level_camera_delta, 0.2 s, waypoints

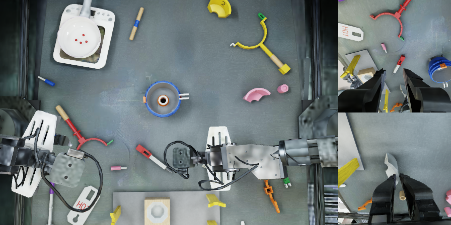R 131 788 -74, 0 100 -9, 0 9 100, 6. L -220 616 -42, 25 96 -8, 28 1 96, 24. Camera 849, 0 100 7, 100 0 0

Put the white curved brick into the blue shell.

R493455505500504501494 L500500500500500500501
